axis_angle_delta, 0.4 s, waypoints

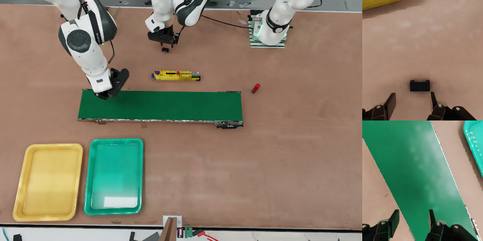R 442 -282 160, -1 0 -100, 90 -43 -1, 50. L 98 -54 44, -1 2 -100, -23 -97 -2, 57. Camera 865 19 1036, -32 1 -95, -1 100 1

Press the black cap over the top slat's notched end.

right position: -0.3 -0.2 0.3; rotation: 0.44 -0.90 0.02 0.3; gripper: 4.9
left position: 0.2 -1.2 -0.1; rotation: -0.73 -0.59 0.34 1.2; gripper: 5.7
